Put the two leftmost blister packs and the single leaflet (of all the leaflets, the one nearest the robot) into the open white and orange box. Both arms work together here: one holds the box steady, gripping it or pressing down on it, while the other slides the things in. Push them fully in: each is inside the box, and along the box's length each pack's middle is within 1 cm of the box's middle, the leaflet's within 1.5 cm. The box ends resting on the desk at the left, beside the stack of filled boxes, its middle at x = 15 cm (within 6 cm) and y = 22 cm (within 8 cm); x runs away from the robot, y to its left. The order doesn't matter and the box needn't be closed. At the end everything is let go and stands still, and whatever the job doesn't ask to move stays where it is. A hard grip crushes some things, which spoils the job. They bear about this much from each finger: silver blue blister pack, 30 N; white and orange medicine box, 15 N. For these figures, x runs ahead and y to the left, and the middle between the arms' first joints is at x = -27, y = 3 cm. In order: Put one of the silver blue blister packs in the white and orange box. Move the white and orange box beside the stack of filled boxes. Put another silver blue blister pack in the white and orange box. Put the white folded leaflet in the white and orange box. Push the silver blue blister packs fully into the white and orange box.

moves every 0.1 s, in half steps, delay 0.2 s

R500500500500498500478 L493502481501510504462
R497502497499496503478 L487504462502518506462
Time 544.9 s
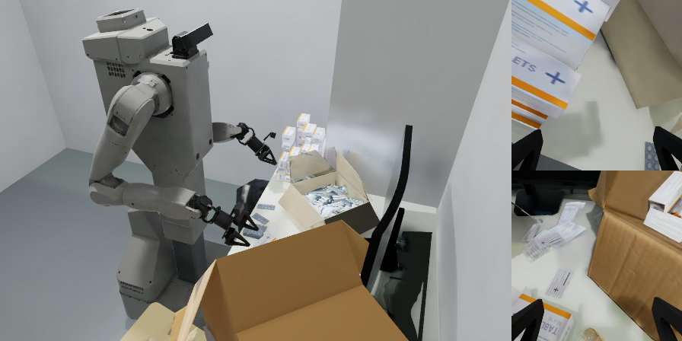C534 R500751511587538469467497406089e352737569 L523751635574563475502460408089e377732658

R497502499499492504487 L480506444503528508475e523510581
R498500501498488507500 L478506433503532508500e535514598
R497500499498490505500 L483506447505528507500e539514592
R497500497498490505500 L482506445505528507500e545514577
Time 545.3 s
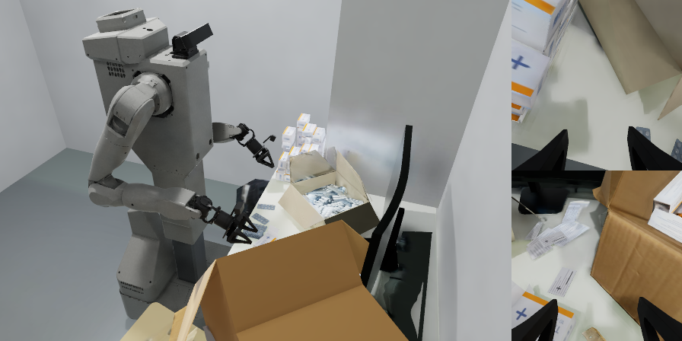C534 R500751512588540474473496404065e352737565 L519753625565567464489461408049e380733667

R497500499499488504500 L480506439505530507500
R497500499500490506500 L483506440505526507500
R498498494498490507500 L485506441505528507500e590512604
R499498498498486507500 L485504440505532507500e615510618
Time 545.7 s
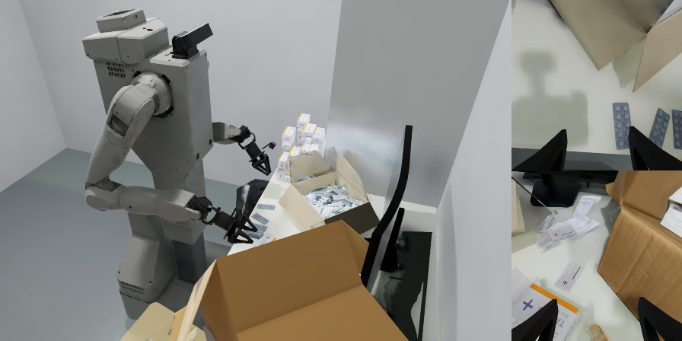C534 R500752512588542479480495402065e351737560 L515754614554571456476462410050e389735681

R499498498498488505500 L486504448505528507500e606506600
R498498494498488505500 L486506448507536508500e634500607
R497500499498486507500 L486504450507542508500e662492614
R497502499496484508500 L496502470516550492500e682466639
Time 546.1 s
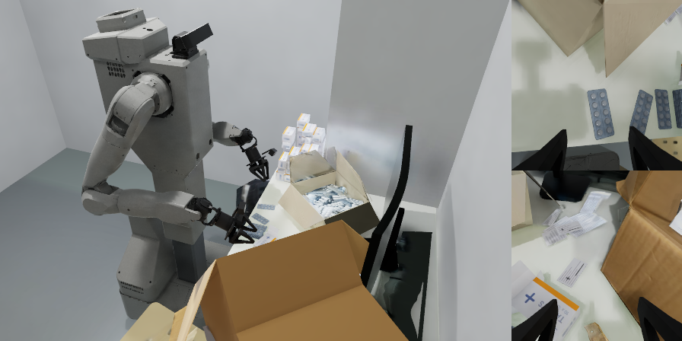C534 R501751513588545487488494401065e350737552 L511756604543574449464462415050e404736696

R499500496496484508500 L501500485523558475500e699438658
R499502498499484509500 L501502496533576456500e734400679
R499502496497484510500 L501502502541592443500e771364686
R498502494496484508500 L503504508550608427500e796332681
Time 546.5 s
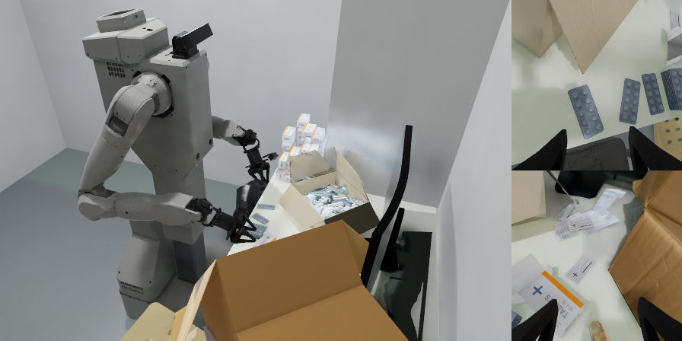C534 R502751514587549498502492400065e350736542 L510755599535575445444470423050e425733712

R499502496496482508500 L505504515559622415500e813308668
R499502498499482509500 L508506523566636404500e818288652
R499502496497484510500 L510510535572648393500e811276633
R499502496497484510500 L514514546578658385500e796268615
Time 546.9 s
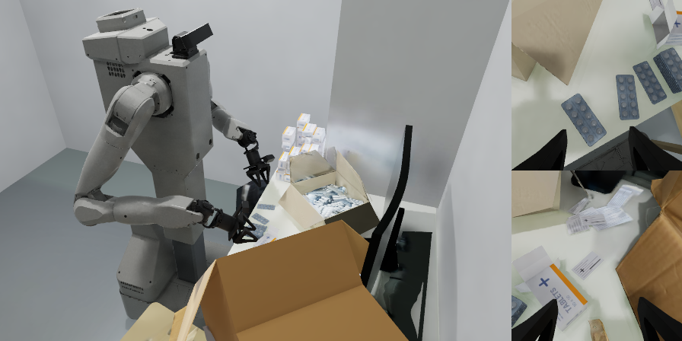C534 R502751514584553507513492401065e351734533 L509754595534574443424486437050e442727721

R499502498497484510500 L516518556584668374500e778264600
R499502496496484508500 L517522566593682363500e761264587
R500502500498484507500 L520524574600696352500e743264579
R500504500499484509500 L523528581608710338500e725268570
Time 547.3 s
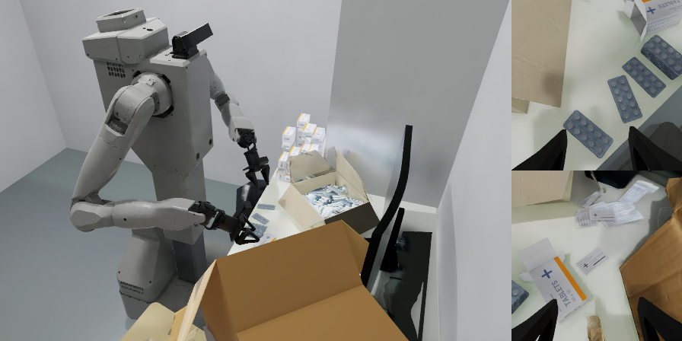C534 R502751514580558516526491404065e353731521 L508752590533572440409507459050e462718727

R499502498497482510500e511476435 L525530589616724325500e708270566
R501504496496482508500e511474435 L528532596622740312500e691276559
R500508494496484508500 L530534602629754297500e673284557
R501512496496484508500 L534536607633760289500e653294553
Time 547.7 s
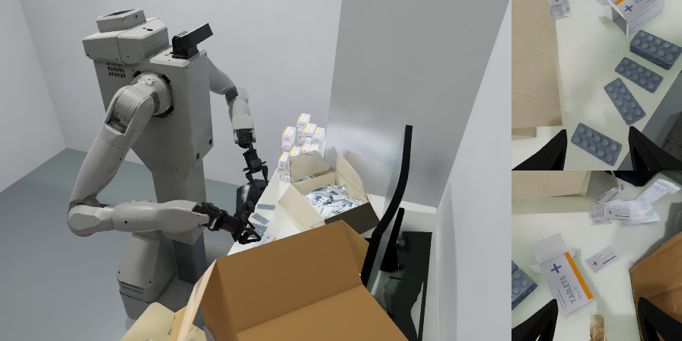C534 R503751514574563525538491408065e355728511 L507751587532571437405524479050e475710728

R501516502499482509500 L535538611637768283500e633304552
R500516500499484509500 L535546611643766300500e629332533
R502514493496484508500 L535554611649762317500e626358508
R501514496496484508500 L535568604655756334500e625392481
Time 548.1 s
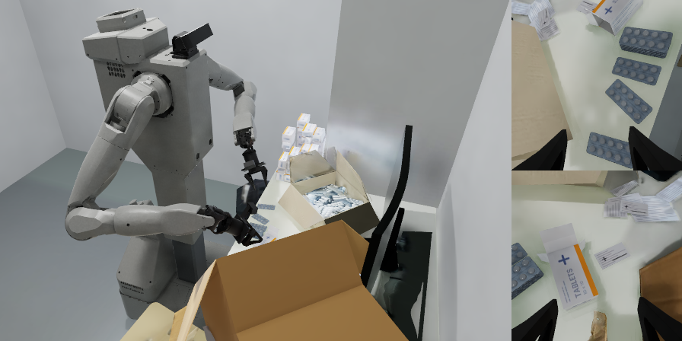C534 R503755515567567533549493413065e359724502 L506751586530570435409542504050e486703728

R501516497498482507500 L533580599661748351500e622422450
R502516495498484507500 L535592592665738368500e622456418
R502516493496484508500 L537602585669724384500e619486387
R502516495496484506500 L540606577668704399500e615512359
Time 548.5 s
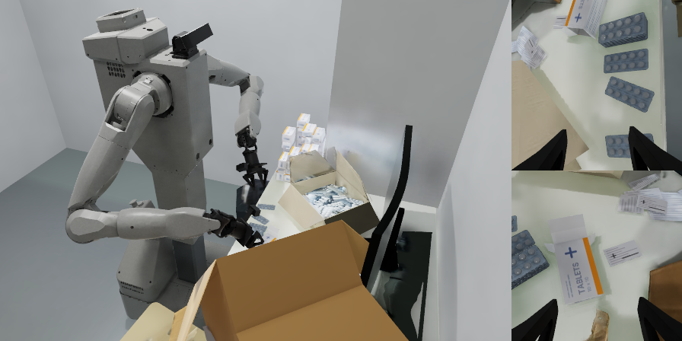C534 R503758516560570539558495419065e363722496 L504752585521574436425554538050e494697726

R502514495496484506500 L545606567663682416500e609536331
R502508493498490505500e514484474 L547590560643652425500e590540347
R502508493498490505500 L552578551630626436500e579544346
R501512496498486505500 L554562538613598447500e567544350
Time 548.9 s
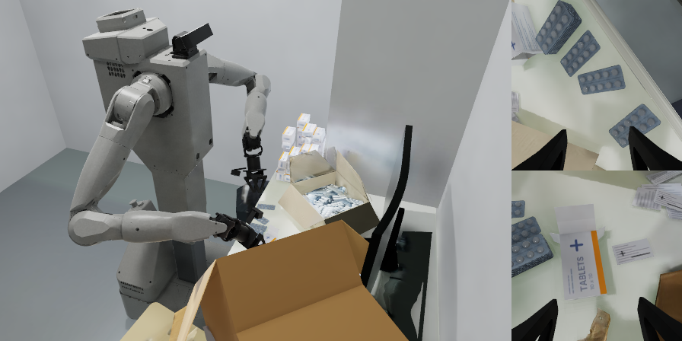C534 R504761517552573544567497426065e368719490 L502762589508593463476538589050e504697715

R501512496498486505500 L553544523583568458500e549536381
R502508493497492503500 L544524503549540472500e530526417
R502504493499494503500 L521512486517516488500e512514457
R499506498499494504500 L499512492
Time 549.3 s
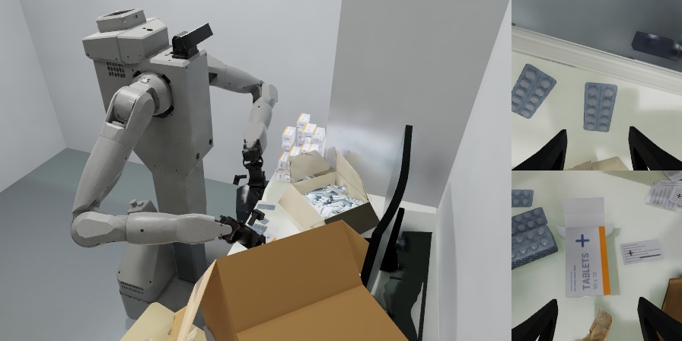C534 R504763517547575547573498431065e371717487 L509770594520598499514498599050e510701703

R497508499499494504500 L496514501
R499506496499494503500 L498516501
R498504494 L497510497
R498502494 L495506498
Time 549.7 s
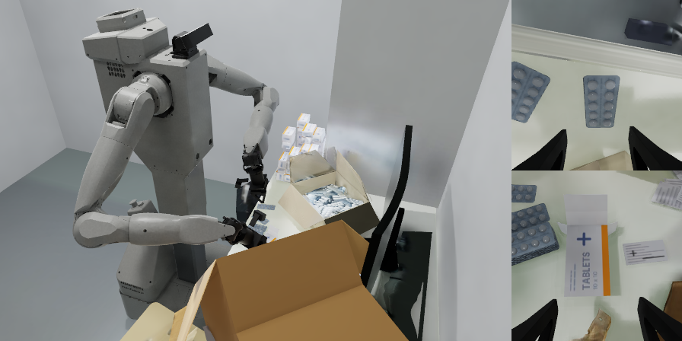C534 R505764517543576549576500435065e373717485 L510772593522598499515497599050e511702699

R497502497 L493502498
L493502498
L493502498
L495500498
L497500497
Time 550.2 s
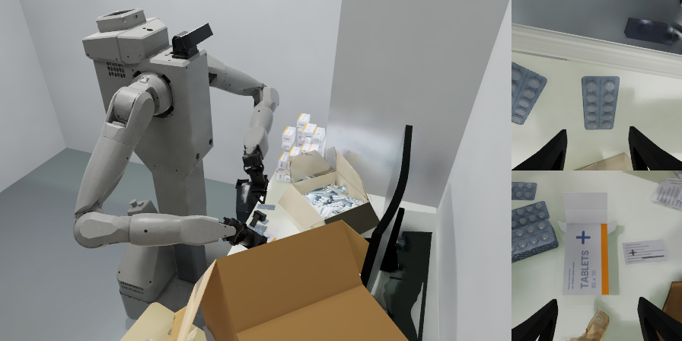C534 R505764517543576549576499435065e373717485 L510773593522598500515497599050e511703699

hold
hold
hold
hold
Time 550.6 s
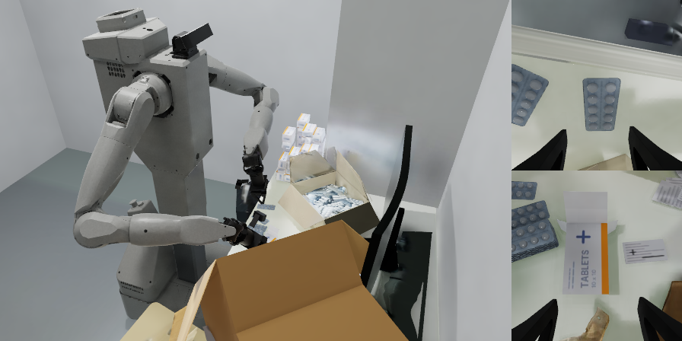C534 R505764517542576549576499435065e373716485 L509773593521598499515497599050e510703699

R502506506 L491514503
R504512511 L481528507
R507528525 L478540510501502502500
R511540536500498500500 L480542509
R513540538 L493528505e478524504
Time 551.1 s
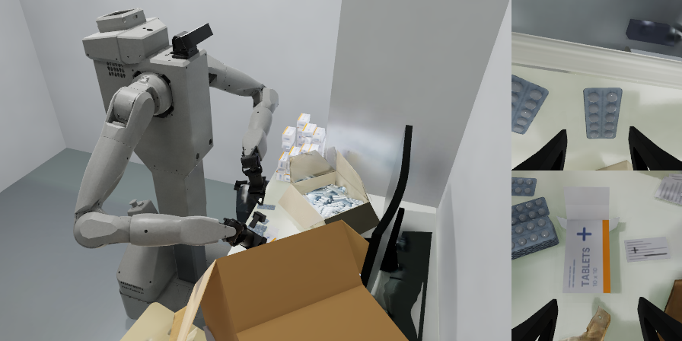C534 R504767518542577549576499435065e374718486 L506777594521598499516498599050e509704700

R515534531 L499518503e478522504
R514528521 L497514503
R514524514 L499512503
R512520510 L503508501
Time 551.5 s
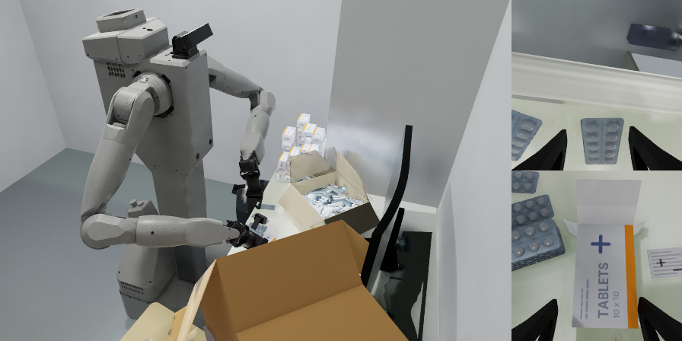C534 R506776525541577550577500437065e376722490 L505782594520598499516498599050e506708700

R512518509 L503508501
R508514510 L503508501
R507510508 L503510501e489512500
R505504502500500500495 L502508499502500499495e487512500
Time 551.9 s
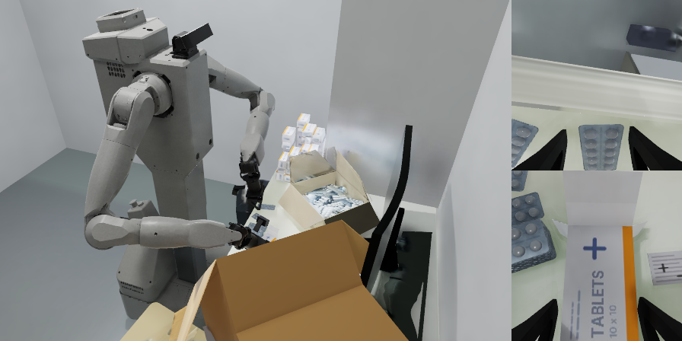C534 R508779526541577550577500436065e378724491 L505782594521598499516498599050e505709700

R504502501499500498495 L497512503502500499495
R503500501499500498495 L501508502500500500495
R503500501500500500495 L502506506502500499495
R501500502500500500495 L500508506502500499495
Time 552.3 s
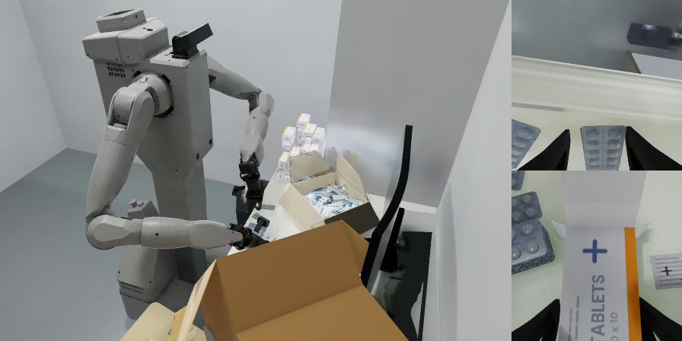C534 R508779526541577549577499436060e378724492 L505782594521598499517498599043e504710700

R501500502500500500495 L500508506502498499495
R501500502500500500495 L500506506500498500495
R501500502500500500495 L499508504500500500495
R501500502502500499495 L499506504501500502495
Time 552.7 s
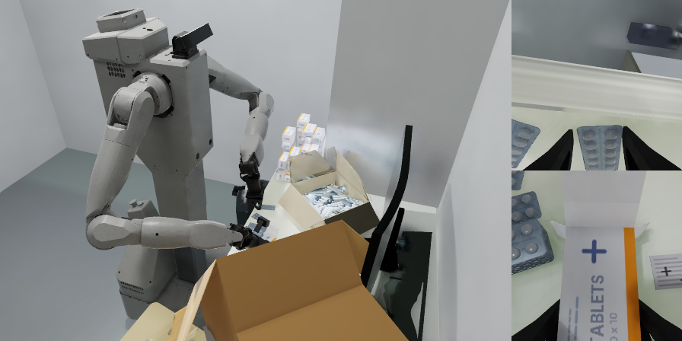C534 R508779526541577549577499436052e378724492 L505782594522598499517498599037e504710700

R501500502502500499495 L499506503501500502495
R500492500 L500498500500500500495
R500484500500500500507 L500490500500500500495
R497470497500494500500 L495466491499510498507
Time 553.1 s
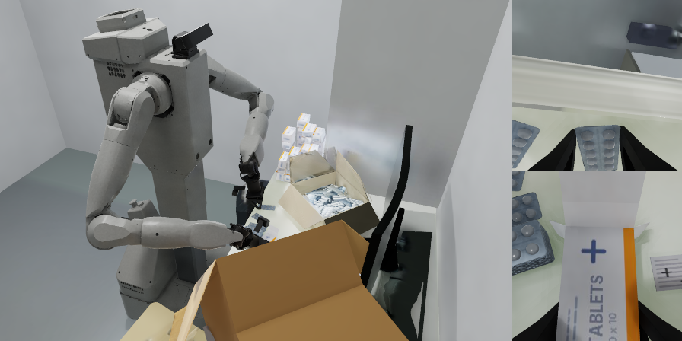C534 R508779526541576550577499436051e378724491 L506782594522598499517498599035e504709700

R494456496500488500500 L491442480497518499500
R493450486500476500500 L485426465494530496500
R493448479499468498500 L492420454493536492500
R494452472499464496500 L492436448492538490500
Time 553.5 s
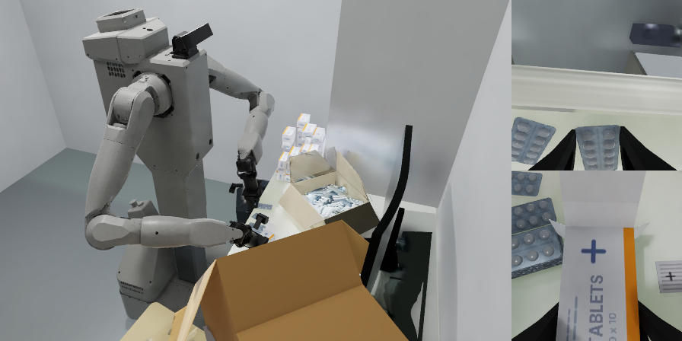C534 R506772526534576555585501447051e380720487 L501774590521598494532499595035e507708699

R491460474497462499500 L484456444493540492500
R490474478498462501500 L477472440494542494500
R494478477499464498500 L476476439494540494500e506512464
R496484476499464498500 L481476437493540492500e502516463
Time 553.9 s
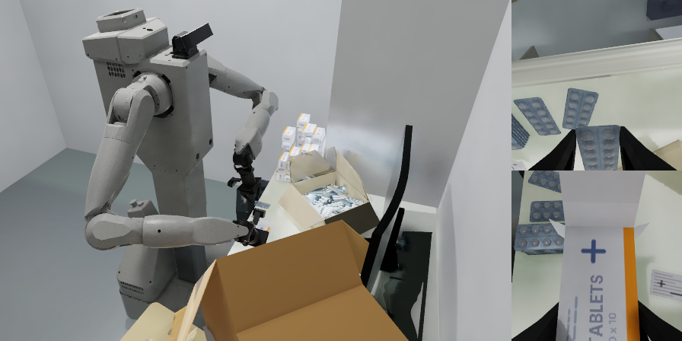C534 R503766523520576562595500469051e385715480 L498768581522597485554501584035e510706694

R493490479497462499500 L478480438494540494500
R494490479497462499500 L473484442494540496500
R496486478499464498500 L477484440494540494500
R496486478499464498500 L486476437492538490500e505510462
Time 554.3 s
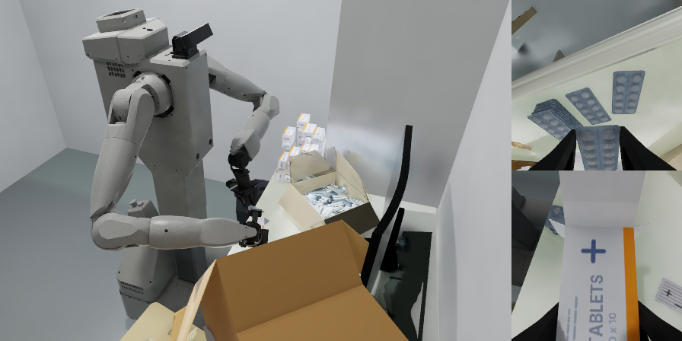C534 R501764520501576565600500499051e393712477 L491766569518595474578502562035e512708687

R495490480499464498500 L487478439493536492500e505510460
R499494490499478498500e527476480 L488488460495520498500
R502494493499484498500e523470475 L483496470497514499500
R495490485500482500500 L489494468499514496500
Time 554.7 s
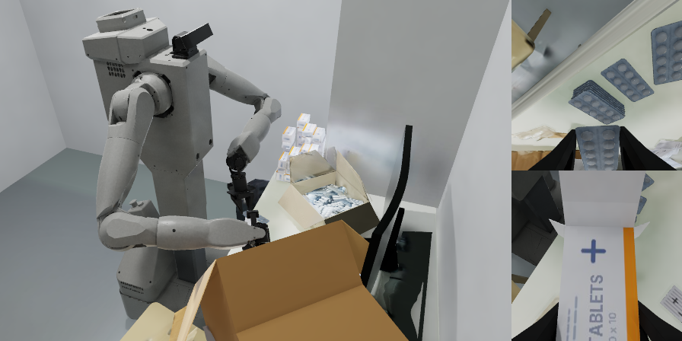C534 R499764518487576563598500520051e398710475 L488763559515593467589502545035e513709680

R501486480499482498500 L490494465498514494500
R505488485499488498500 L493488469496510495500
R500494494500490500500e515470478 L499490475497506497500
R499496496502492499500e514464474 L503494480
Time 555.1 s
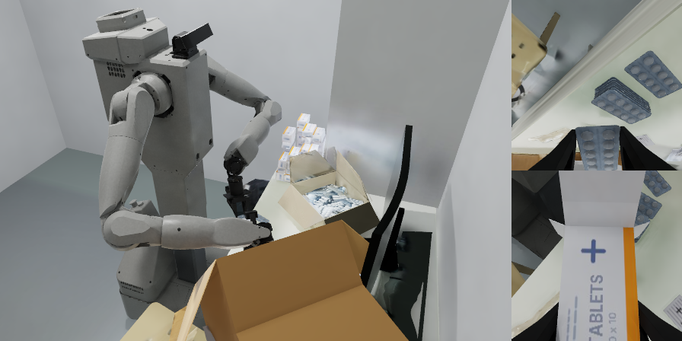C534 R499762516481577561595500531051e402706472 L485763553514593465593501538035e513710676

R502494493 L508494480
R508486482499498496500 L505492479499504498500
R504492488499496498500 L504492482e512488481
R501496496e508474482 L508490482
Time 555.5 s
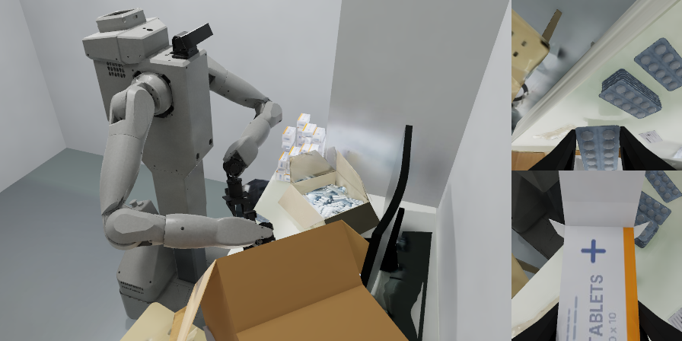C534 R498762516478576561594500534051e404703470 L485764551513593465593501536035e514710673

Re510468480 L513490483
R504492492 L510492488
R509488488 L506492494
R505494496 L505490496
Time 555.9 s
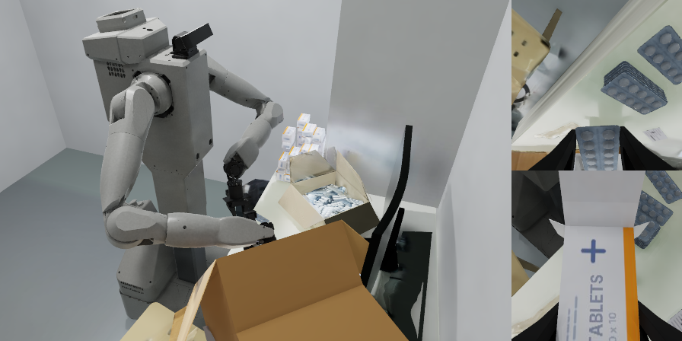C534 R497763516476576560593501536051e405700468 L486764549513593465594500535035e515709671

L505490496
R496502501 L505492496
L505492496
L505494496
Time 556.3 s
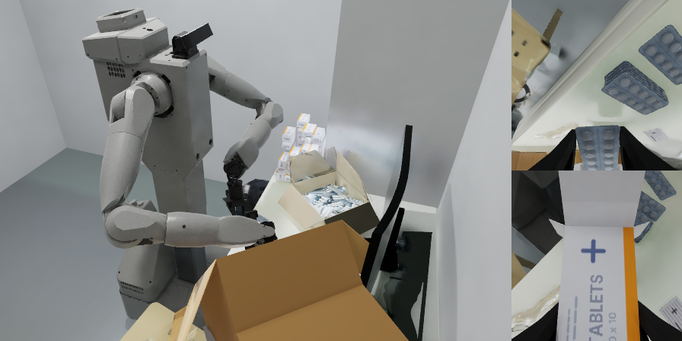C534 R499761515478577560594499535051e405699468 L486764549513593465594500535035e515709670

L504496499
hold
hold
hold
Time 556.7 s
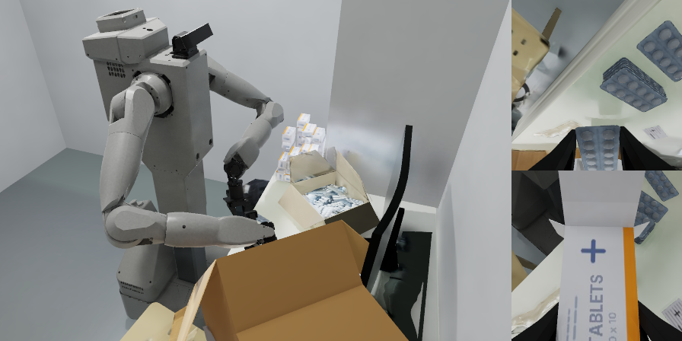C534 R498761515478576560593499535051e405699468 L486764548513592464594500535035e516709670

L502500495500504500500
L504500488500508500500
L508500476499508498500
L513500466499506498500
L514500457e515484459
L516498450e517482452
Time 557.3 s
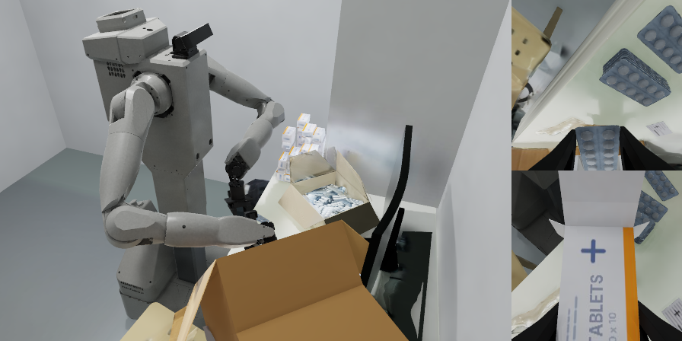C534 R498761515478576560594499535051e405699467 L488764543511592464595500531035e517707665

L522494448
L518496449
L507502468
L503502480
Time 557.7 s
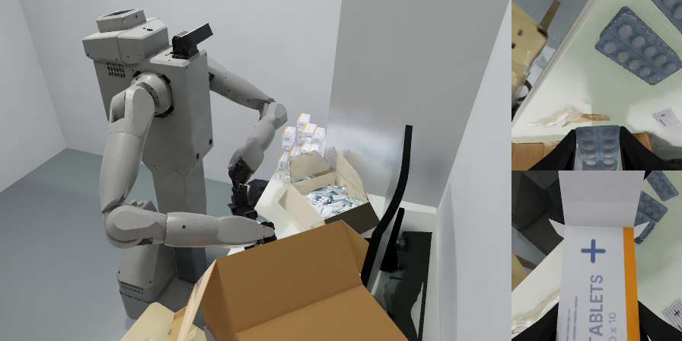C534 R498761515478576560594499535051e405699467 L491763535512592463595500531035e519705659

L501498491500500500514e510486488
L503496497500500500508e513482493
L504488505499500498512
L497490516500500500507
